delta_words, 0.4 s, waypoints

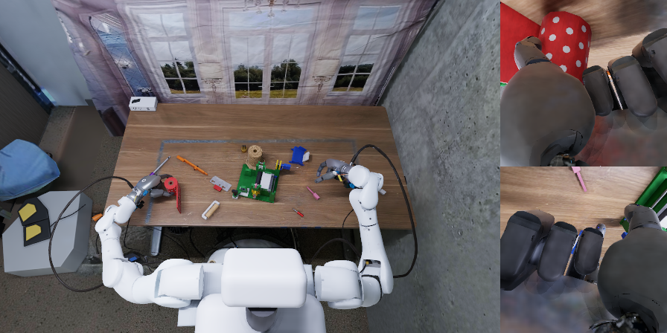R 306 1154 577, -39 90 -21, -38 -37 -85, 31, tips -66 -140 233, -63 -180 234, -26 -135 139, -12 -144 129, 5 -151 122. L -365 1299 597, 50 86 8, -14 -1 99, 58, tips -75 135 219, -76 206 219, -32 147 125, -13 153 117, 9 153 118. Camera 1335, 1 88 48, 100 -1 0

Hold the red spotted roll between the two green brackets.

R left 1 tipaway 0 open 7t500500500i500499500r500500500 L up 6 tipaway 0 close 43t500500500i500499500m500500500
